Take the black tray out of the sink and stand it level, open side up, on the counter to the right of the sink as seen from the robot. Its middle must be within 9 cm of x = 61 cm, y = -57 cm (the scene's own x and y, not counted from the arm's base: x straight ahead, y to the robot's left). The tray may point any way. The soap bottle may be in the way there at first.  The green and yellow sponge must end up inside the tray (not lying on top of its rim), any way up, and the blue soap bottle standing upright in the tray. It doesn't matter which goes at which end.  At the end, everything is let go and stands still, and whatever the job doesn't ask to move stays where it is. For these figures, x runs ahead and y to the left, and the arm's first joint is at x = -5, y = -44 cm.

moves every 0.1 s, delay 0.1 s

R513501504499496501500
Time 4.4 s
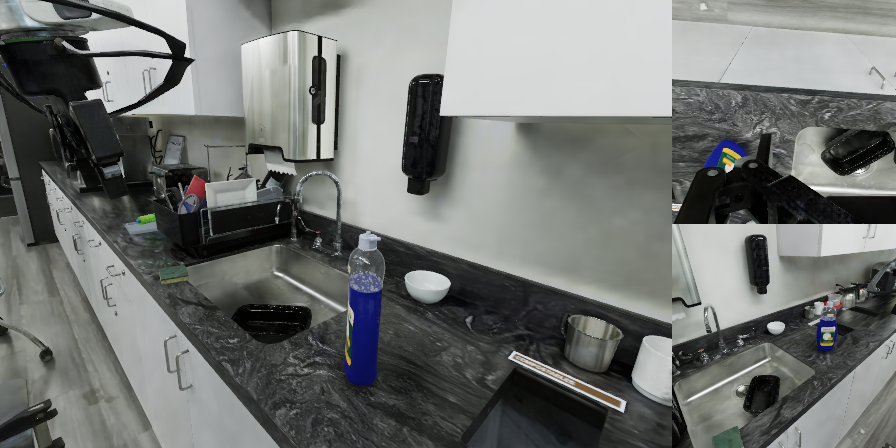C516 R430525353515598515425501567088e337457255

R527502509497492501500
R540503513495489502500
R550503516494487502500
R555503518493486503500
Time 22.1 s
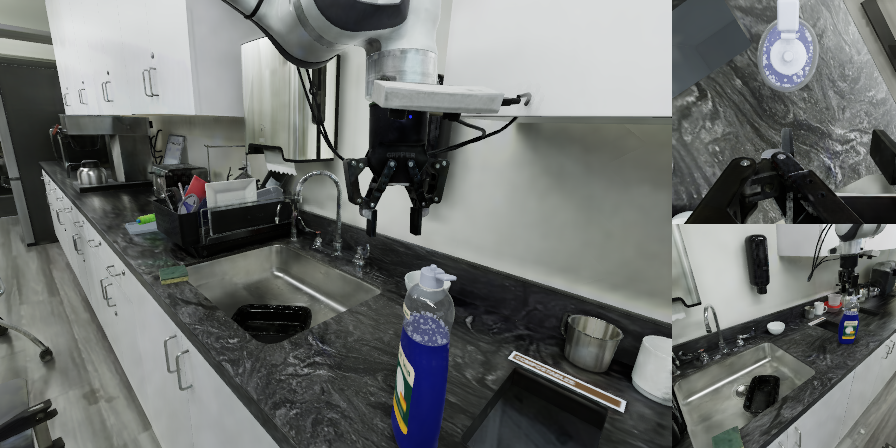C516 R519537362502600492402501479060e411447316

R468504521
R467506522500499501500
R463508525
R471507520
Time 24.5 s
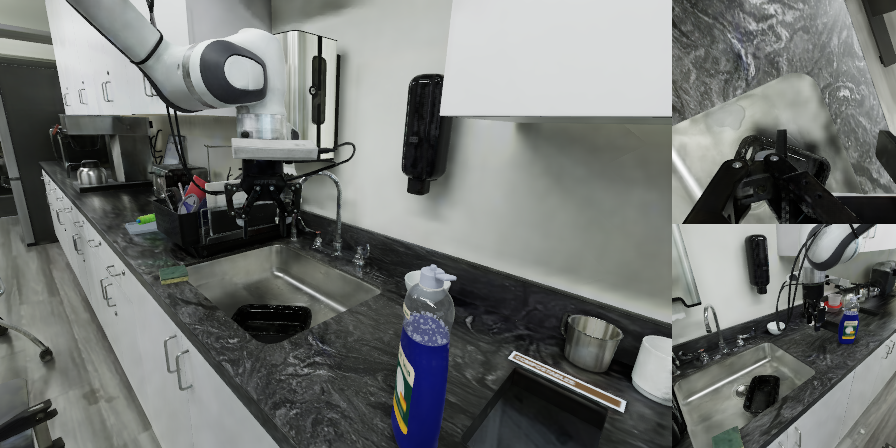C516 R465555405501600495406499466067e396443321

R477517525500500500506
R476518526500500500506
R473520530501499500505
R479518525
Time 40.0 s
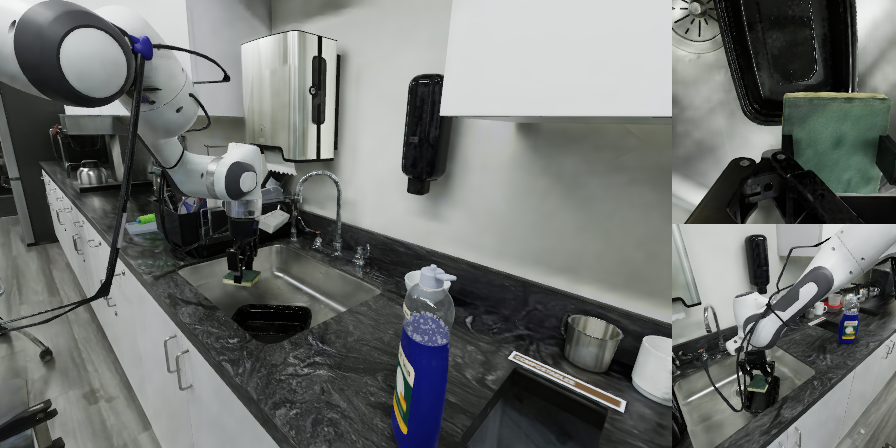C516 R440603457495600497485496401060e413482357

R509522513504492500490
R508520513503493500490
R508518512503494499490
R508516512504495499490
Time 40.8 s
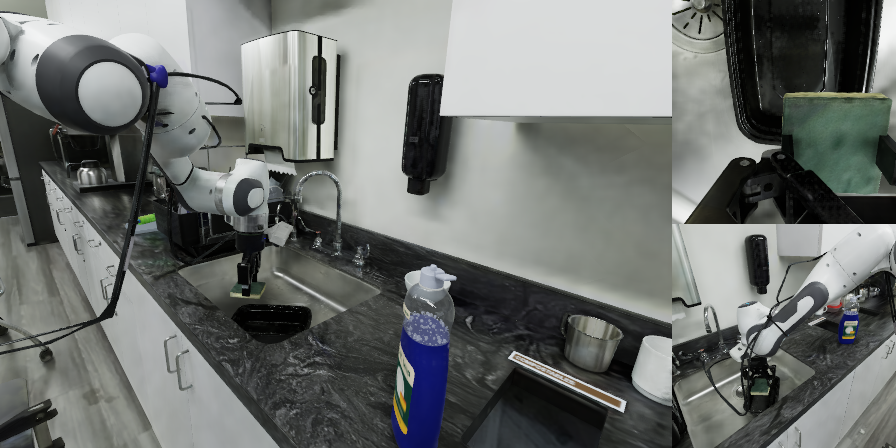C516 R444612457495600497498497400060e416488359

R505509511503498499490
R503507511503498499490
R503505510503499499490
R503504510503499499490
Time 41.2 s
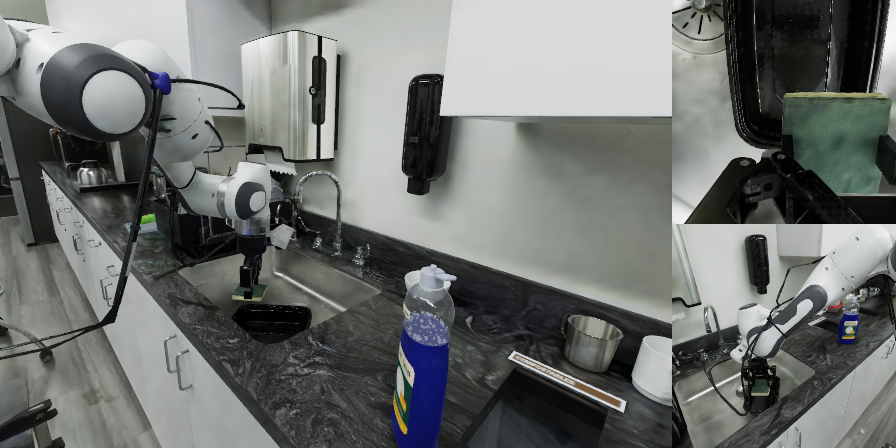C516 R444613457495600497500497400060e417490359

R503504510503500499490
R502504509
R501503506
R501502503
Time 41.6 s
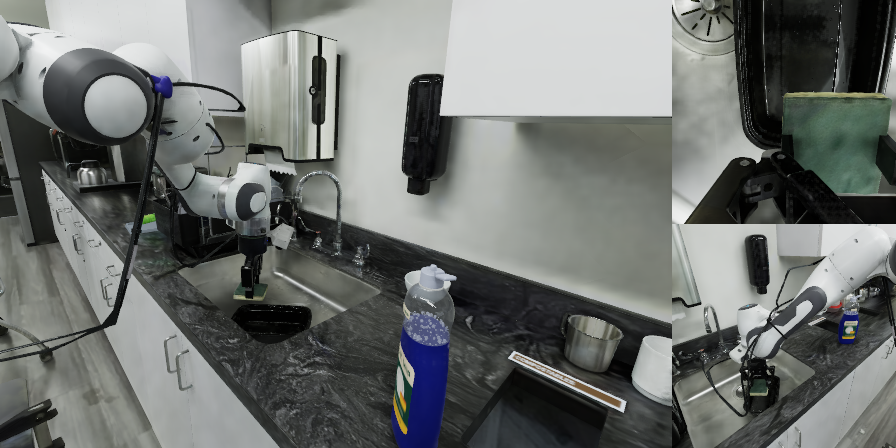C516 R445614459495600498500498400060e417491360

hold
hold
hold
hold
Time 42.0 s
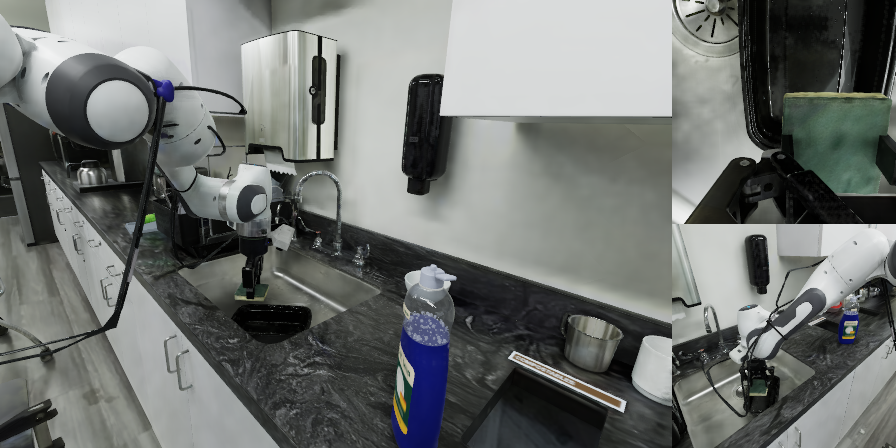C516 R445615460495600500500500400060e418492360

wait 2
R501513499
R503526500
R503540500
R505550501
R506553502
R506552503
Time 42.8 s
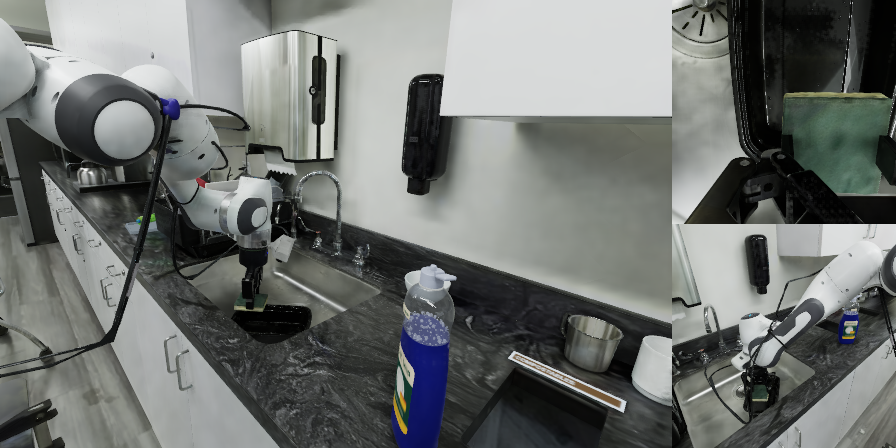C516 R445624459494600499500499400060e419498361

R506550505
R505541506
R504534506
R504524506
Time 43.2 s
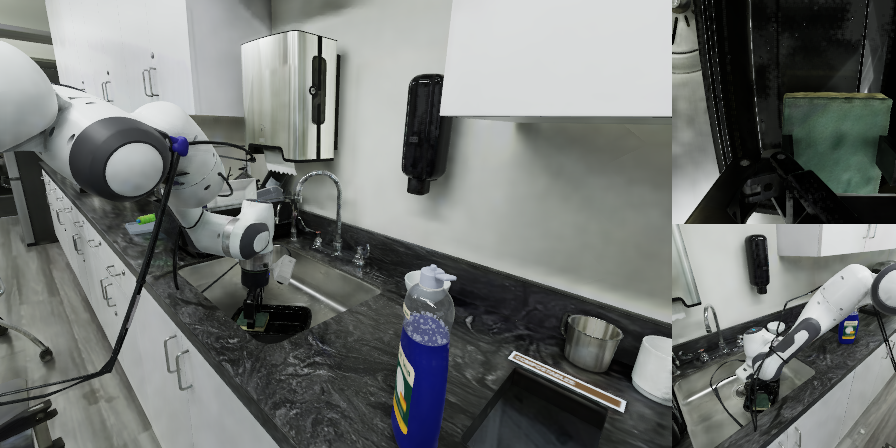C516 R445638459493600499499499400060e419508363

R504517506
R505510505500499497519
R505506504500499497519
R504503503500499497519
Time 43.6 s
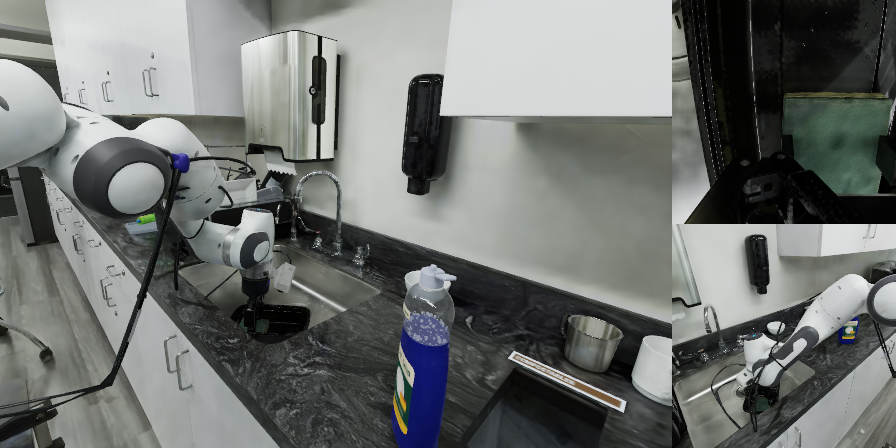C516 R445643459493600500498500400063e419513364

R504502503500499497513
R503502502500499497505
R503502502
R502502501
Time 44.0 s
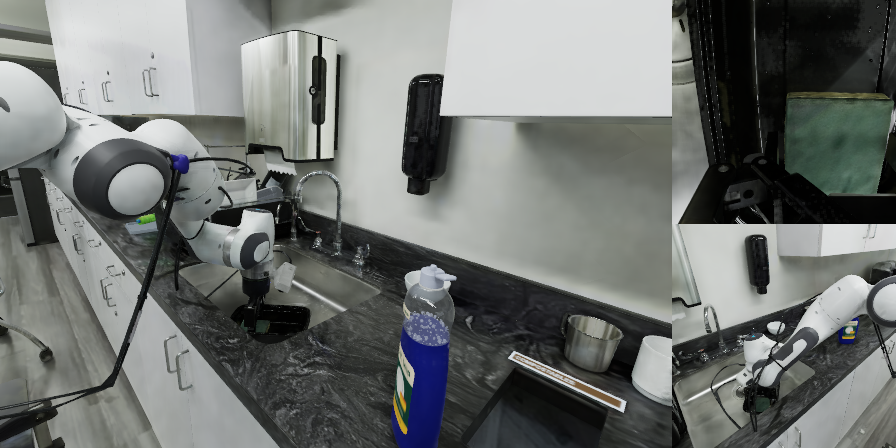C516 R446643460494600500499500400079e418514364

hold
hold
hold
hold
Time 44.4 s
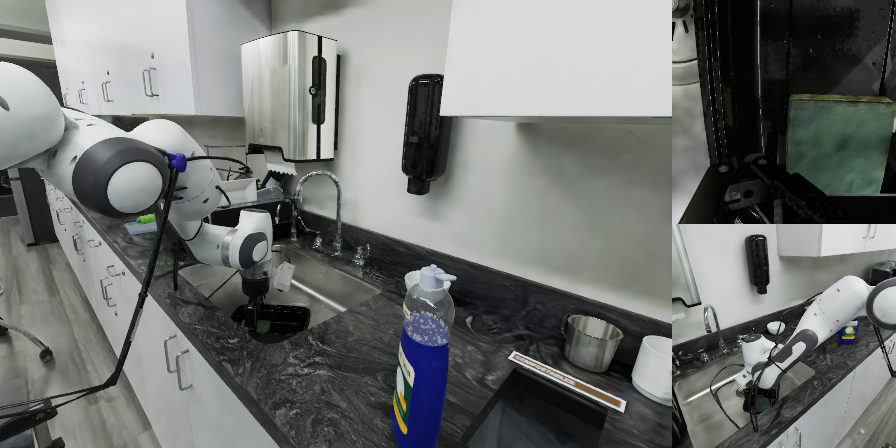C516 R446644460497600500500500400079e417514365

hold
R500487500502501501500
R500474500505501501500
R503457494508501500494
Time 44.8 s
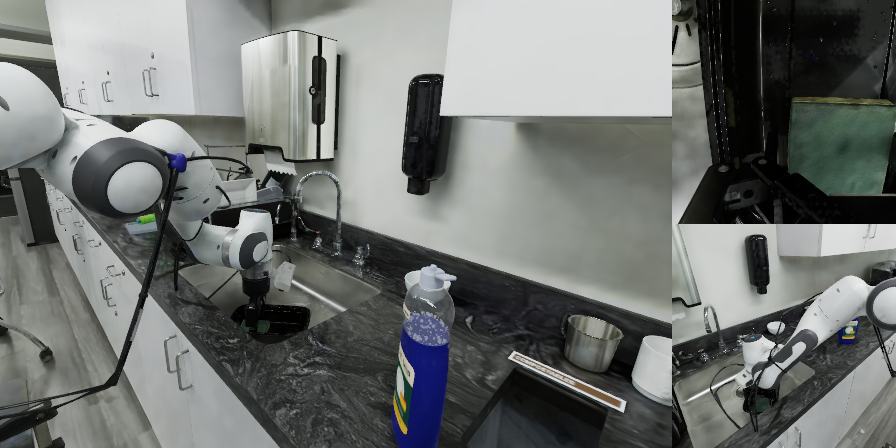C516 R447643461497600501500501400079e418513364

R505442484509501500494
R508444467508501501478
R508451453507500501483
R505462446506500501485
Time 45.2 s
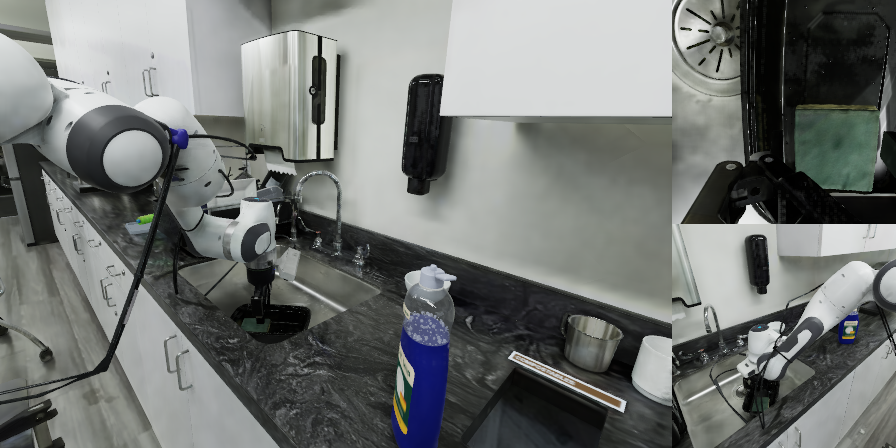C516 R452632462500599512498512401069e421504361

R498474452504498501493
R493479456503497501496
R491481462503496501500
R492482466503496501500
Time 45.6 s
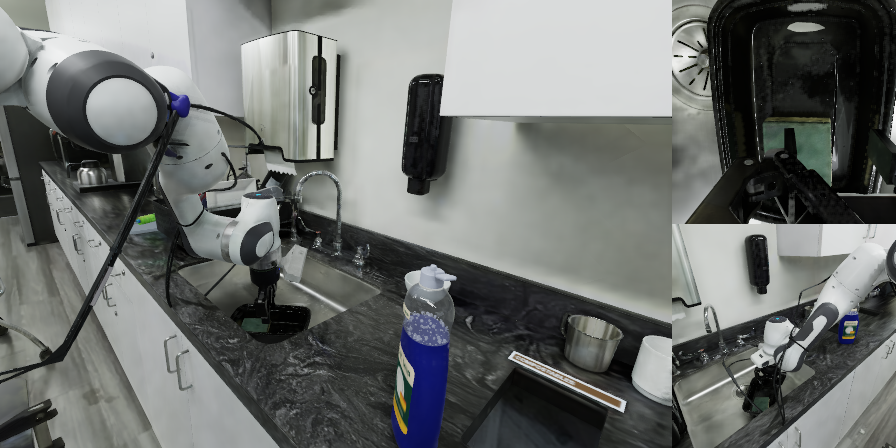C516 R457627452501598518495518402055e425492354

R493482469502496501500
R494483472501496500500
R493484476501496500500
R492485478501495500500
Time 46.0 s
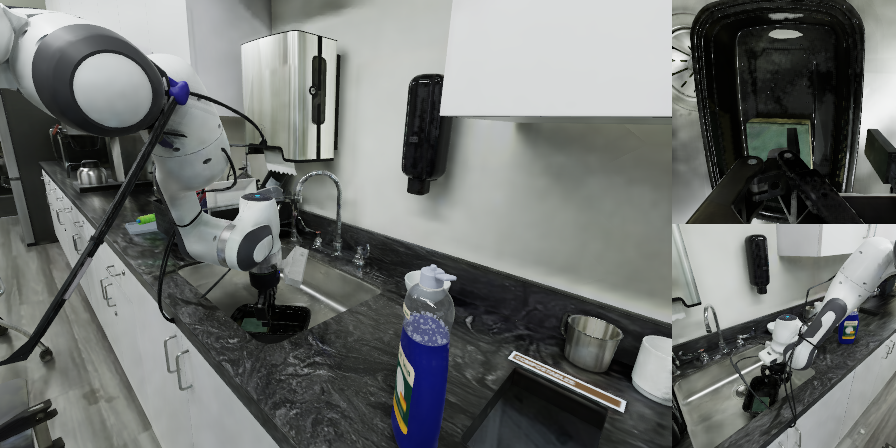C516 R458625447501598521495521402053e427488351

R492485480501495500500
R492486480501496500500
R493486481501496500500
R491487483501496500500
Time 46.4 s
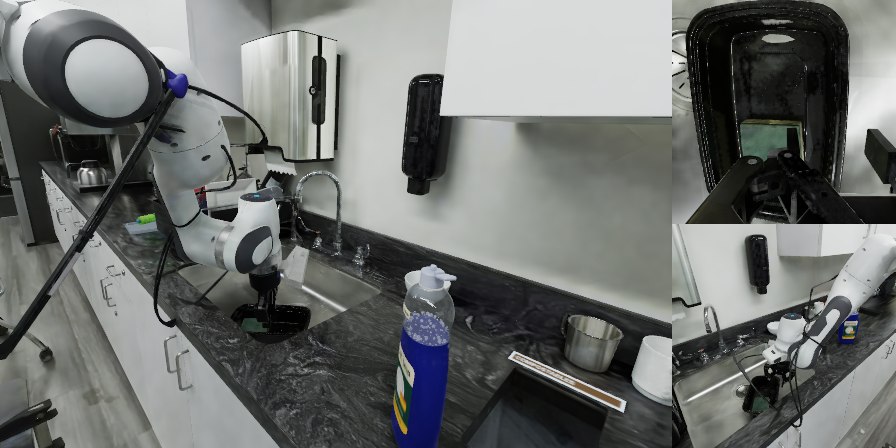C516 R459624444501597523496523403053e428486349

R490488486500496500500
R489489488500496501500
R489489489500496501500
R489489490500496500500
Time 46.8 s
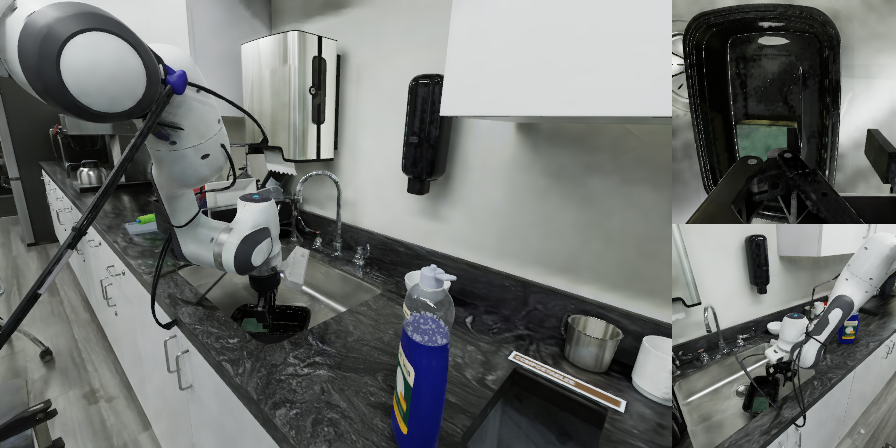C516 R460624443501597524496524403053e428484348

R490489490499496500500
R491491489499496500500
R492494491
R494498492
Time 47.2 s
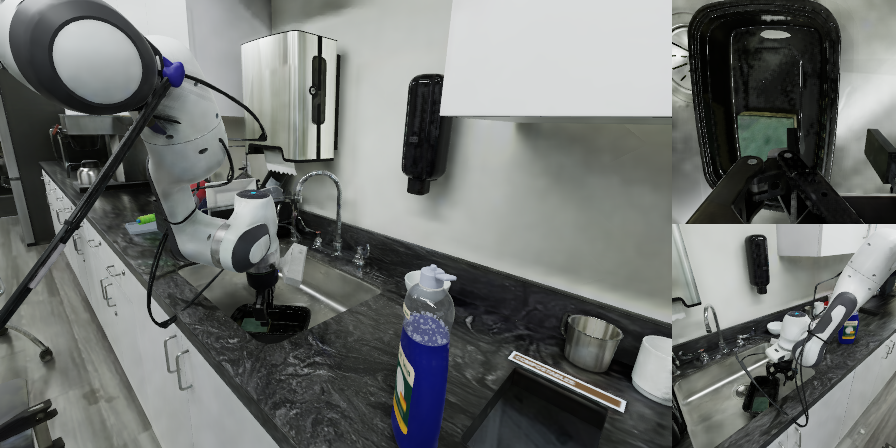C516 R458621442501597524498524403053e428482346

R497501495
R499503499
R500503501
R501502503
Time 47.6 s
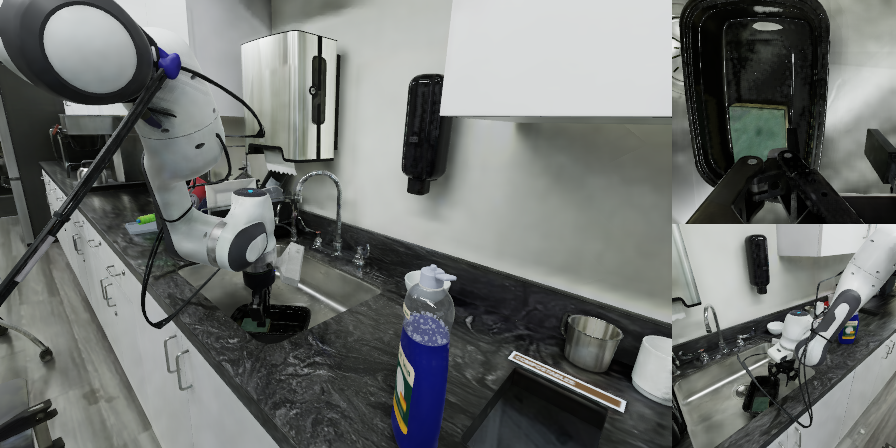C516 R457620439500597524500524403053e428480345

R502502503
R502502503
R502502503
R502502503
R502502503
R502502503
R501502502
R501503502
R500503501
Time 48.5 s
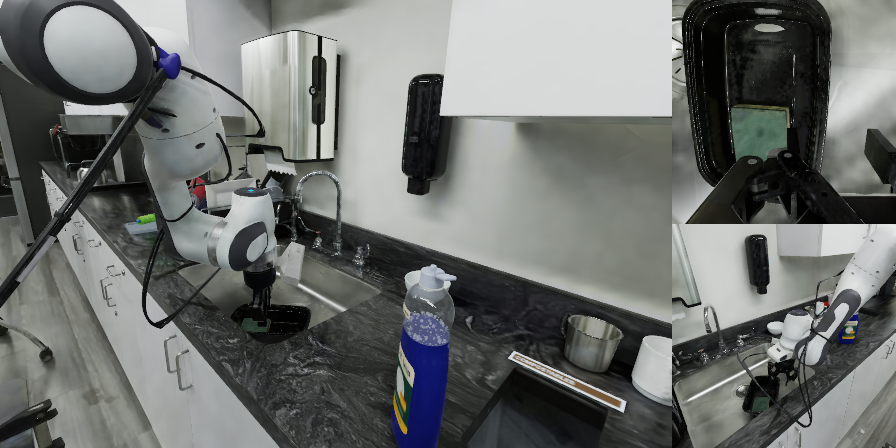C516 R457620440500597524500524403053e428480345

R500503501
hold
hold
hold
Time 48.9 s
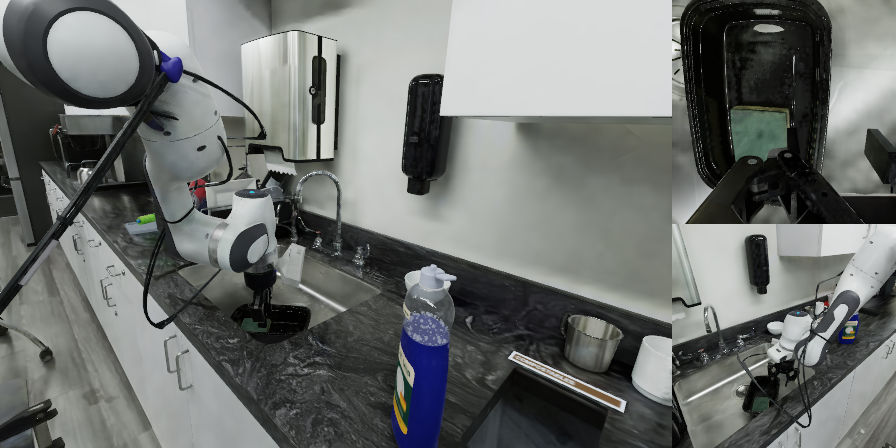C516 R457621440500597524499524403053e428481345

hold
hold
R497511503500501500500
R495524507500502500500
R495537510
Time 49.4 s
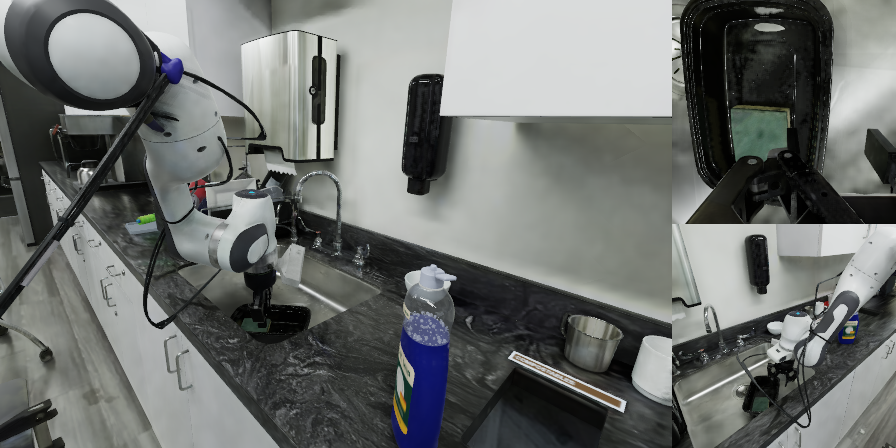C516 R457622440500597523500523403053e428483346

R498546512500503500500
R502543513501504499500
R505537513502504499500
R507527511502504498500
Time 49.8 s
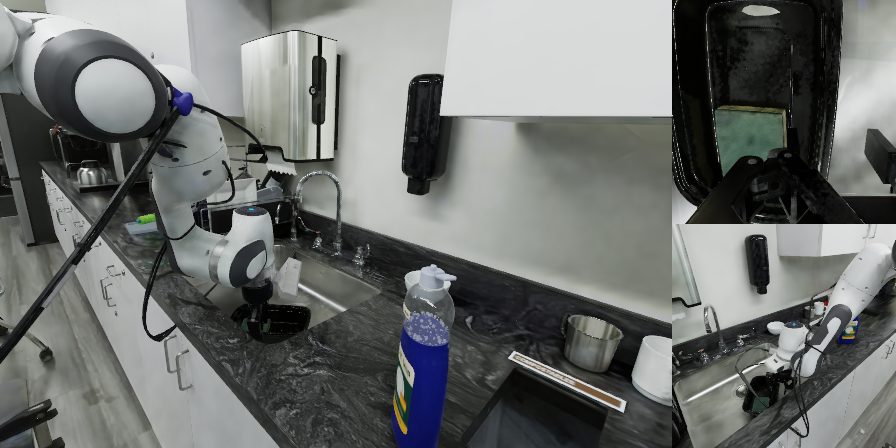C516 R454633442498598521500521402053e429490350

R507519510502503498500
R507510508502503498460
R506504506502503498460
R506501504502503498460
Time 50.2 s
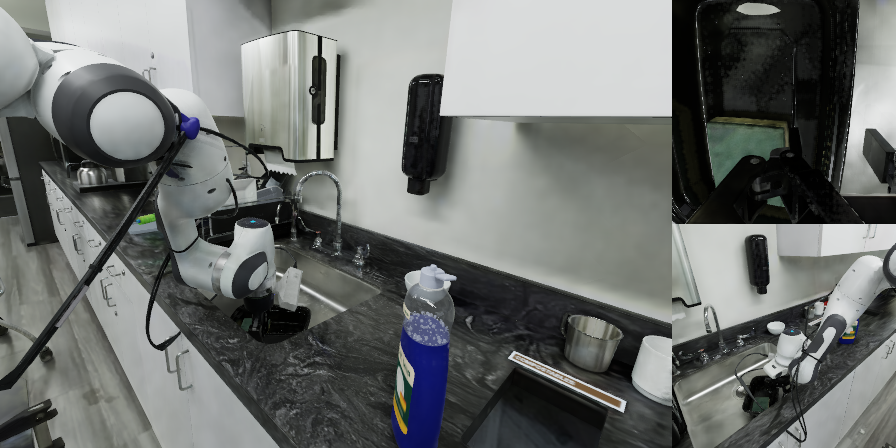C516 R454639444498598522499522402046e429496353

R506500503502503498460
R505500502502503498467
R504501501502503499476
R503501501501503499486
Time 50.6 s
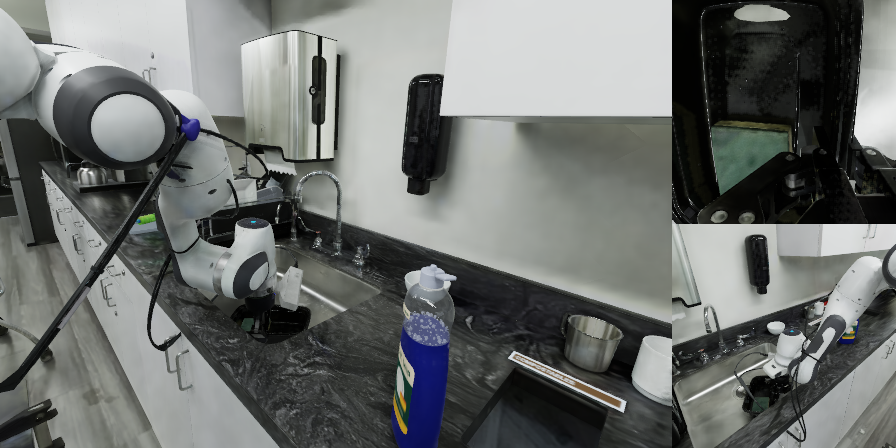C516 R455639445499597522499522403014e429497353

R502501500501502499486
R501501500501501499486
hold
hold
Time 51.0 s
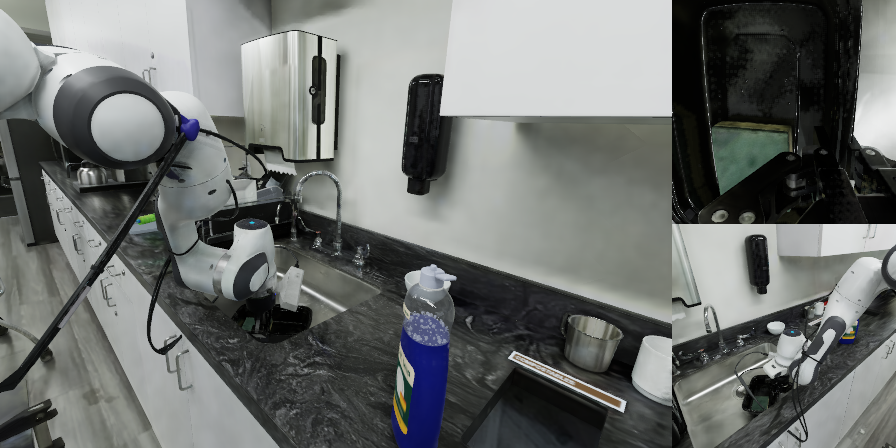C516 R456639445501597524497524403013e428497353

R499501498
R499501498
R499488497
R500475496
R502454492
R503433487
R504419479
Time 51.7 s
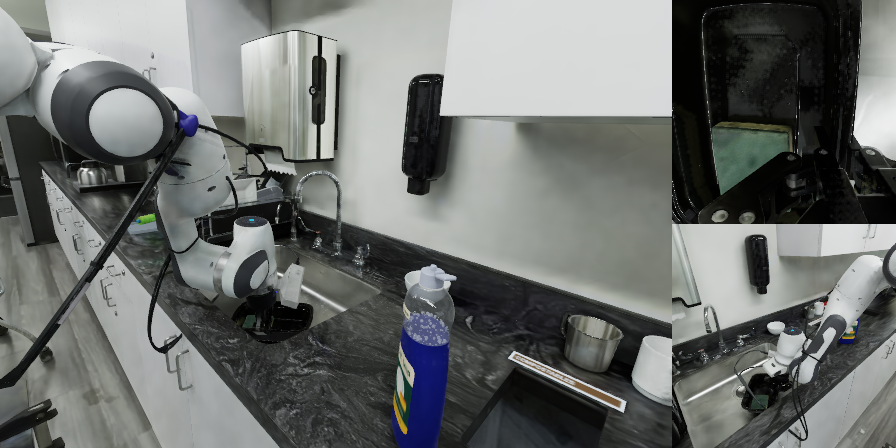C516 R457637446502597525497525403013e428496353

R501434477497500502490
R500434471496499502490
R499434466497499502490
R500430464497498502490
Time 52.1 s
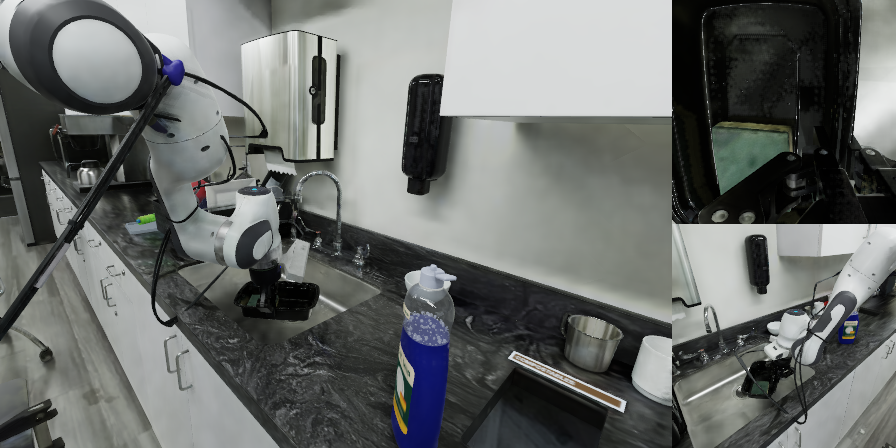C516 R461618444503597526496526404013e428481345

R503425459497498502490
R504422455497497502490
R499441463497497502490
R493461471497496502490
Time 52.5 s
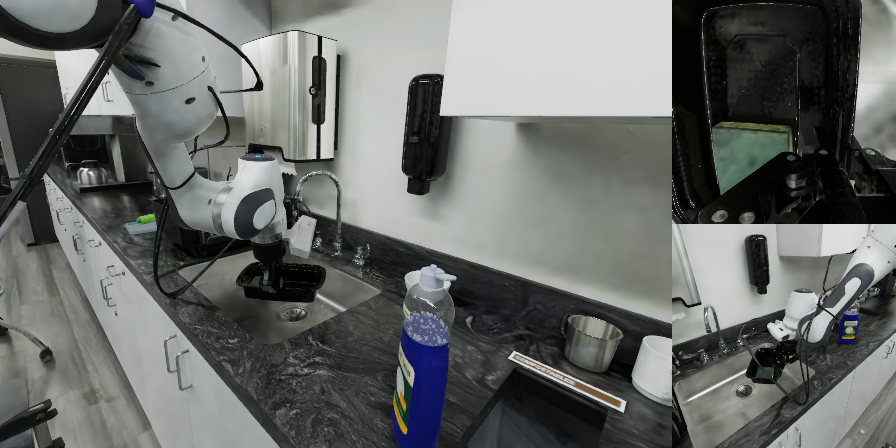C516 R465600437503597526494526404013e427469336

R488480480497496502490
R485491487498496503490
R487494491498496503490
R490492492499497503490
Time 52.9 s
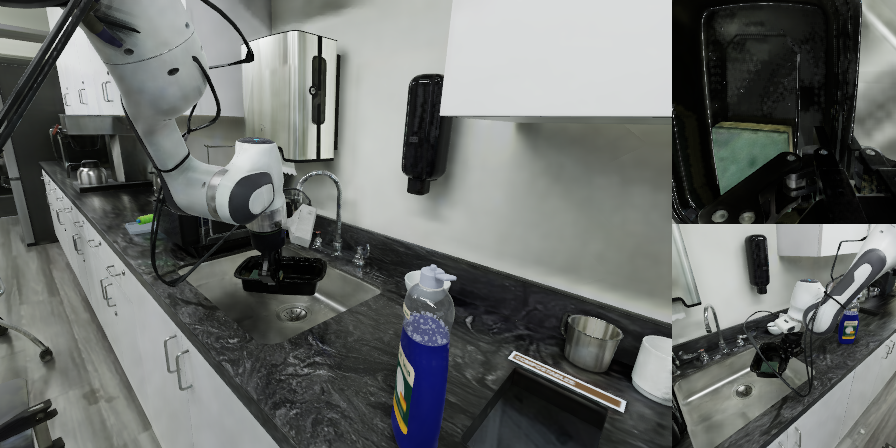C516 R465594432503597525495525403013e425463331

R494491494499497502490
R497491495
R499494496
R499497498
